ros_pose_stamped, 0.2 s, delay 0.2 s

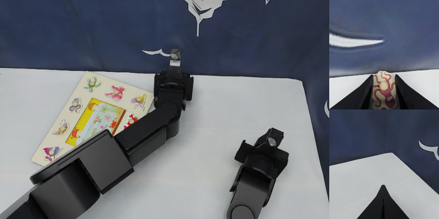R 395 -262 79, 87 -41 -26, -43 -90 1, 0. L 594 -39 24, 83 -8 -56, -9 -100 2, 34. Camera 96 -21 747, 47 1 -88, 3 -100 0
right_pose: {position: {x: 0.3954, y: -0.2618, z: 0.0789}, orientation: {x: 0.773, y: -0.171, z: 0.595, w: 0.136}}
right_gripper: {position: 0.0000}
left_pose: {position: {x: 0.5943, y: -0.0386, z: 0.0240}, orientation: {x: 0.882, y: -0.036, z: 0.470, w: 0.028}}
left_gripper: {position: 0.0337}

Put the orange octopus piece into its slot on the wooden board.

right_pose: {position: {x: 0.3952, y: -0.2616, z: 0.0788}, orientation: {x: 0.774, y: -0.171, z: 0.595, w: 0.137}}
left_pose: {position: {x: 0.5929, y: -0.0368, z: 0.0193}, orientation: {x: 0.883, y: -0.039, z: 0.467, w: 0.023}}
left_gripper: {position: 0.0000}
